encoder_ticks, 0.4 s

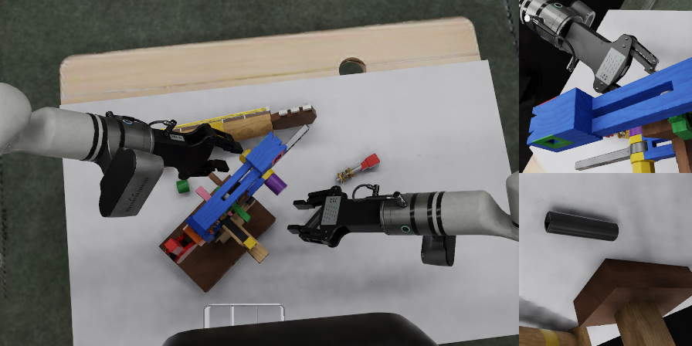R joints 26 86 -166 -65 -4 -35 236, 242 -60 141, 14 82 -56, -91 33 26, 34. L joints -43 -95 129 47 61 61 338, 336 42 195, -4 -75 -66, -49 59 -64, 33. Camera 147 14 1018, 19 -2 -98, -11 -99 0
2348,3028,164,1309,2000,1652,4738,34,1563,970,3517,2588,2743,2746,5890,33

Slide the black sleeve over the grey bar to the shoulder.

2472,3001,109,1229,1824,1762,4867,35,1563,970,3517,2588,2743,2746,5890,33
